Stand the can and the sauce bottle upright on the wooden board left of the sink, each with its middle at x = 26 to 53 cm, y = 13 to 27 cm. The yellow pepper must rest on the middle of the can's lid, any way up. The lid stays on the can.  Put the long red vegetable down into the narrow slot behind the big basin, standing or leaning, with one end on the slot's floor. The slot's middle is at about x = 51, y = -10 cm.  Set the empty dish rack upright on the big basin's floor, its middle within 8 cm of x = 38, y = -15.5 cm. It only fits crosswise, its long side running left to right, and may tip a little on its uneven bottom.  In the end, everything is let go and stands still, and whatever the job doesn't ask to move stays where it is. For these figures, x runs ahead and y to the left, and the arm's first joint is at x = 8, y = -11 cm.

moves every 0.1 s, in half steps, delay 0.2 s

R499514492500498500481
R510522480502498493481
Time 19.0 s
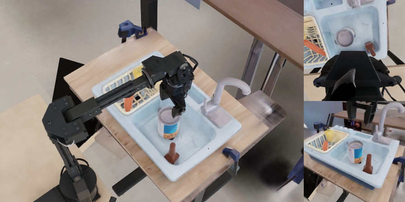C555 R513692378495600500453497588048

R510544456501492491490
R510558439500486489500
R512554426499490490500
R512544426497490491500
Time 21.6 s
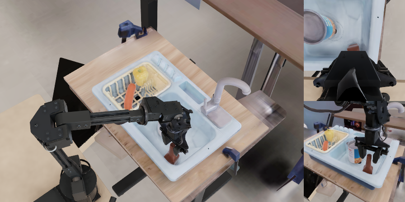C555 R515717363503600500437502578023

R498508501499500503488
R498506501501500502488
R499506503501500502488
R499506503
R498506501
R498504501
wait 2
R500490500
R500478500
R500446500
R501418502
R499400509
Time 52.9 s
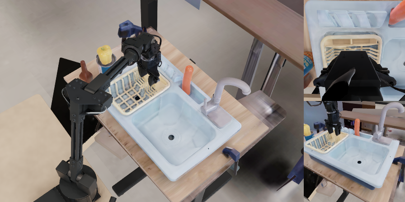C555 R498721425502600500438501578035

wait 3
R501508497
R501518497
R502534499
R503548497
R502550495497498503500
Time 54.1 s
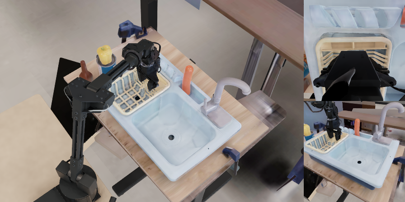C555 R497729426501600500438500578035

R502510495498500501465
R503508497498500501480
R503508497500500500484
R503506497500500500484
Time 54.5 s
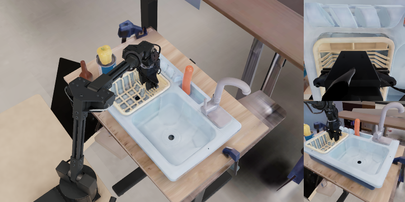C555 R497731426500600500438500578018

R503506497500500500484
R501506497
R501506497
R500506500
R500504500
R500492500
R500480500
R500452500
R500424500
R500410500
R502408499
R503428484504512499490
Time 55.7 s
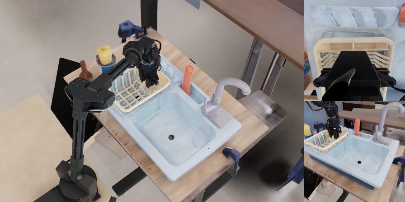C555 R497725425499600498438501578018

R506452470504522501490
R513470440503544503490
R521480416503564508490
R530482405505572507490
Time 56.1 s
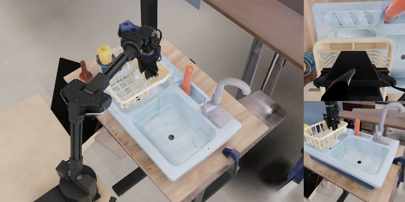C555 R497715423498600499445500583018

R537480402505576507490
R541480405505578507490
R546482407505578507490
R550484414505578507490
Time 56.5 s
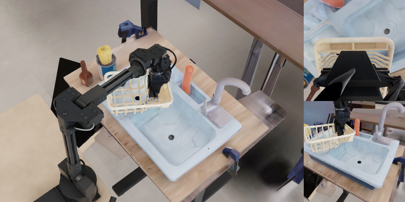C555 R503715403490599500492499600018

R552486418503578508490
R554494424503576509490
R555502427503574509490
R547530441501558508490
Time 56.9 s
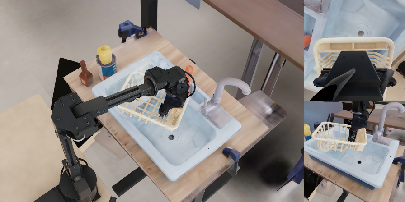C555 R513714386486599509546499589018

R540554456502546506490
R521568476500528506490
R507568485499512504490
R500554494
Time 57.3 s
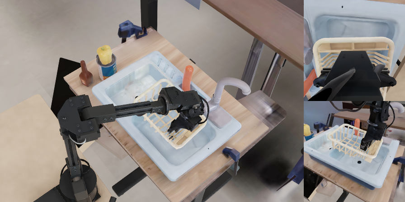C555 R521722375487598515575500566018

R499542496
R501524497
R501512497
hold
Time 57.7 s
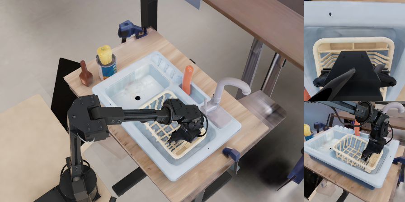C555 R521733374486598515578501563018

hold
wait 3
R500488500500500500518
R500478500500500500518
R500448500494500494513
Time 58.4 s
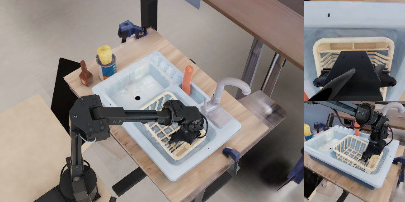C555 R521734374486598516578501563019

R499424503488498489500
R502408506483496481500
R502406506479496476500
R499430509484494480500
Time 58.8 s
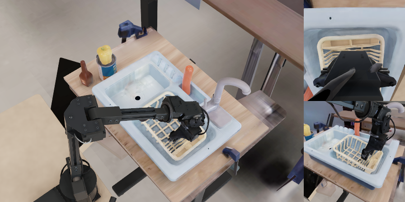C555 R521726372488599510580503560034

R497454510491494486500
R497476503495498493500
R499486503
R499488503
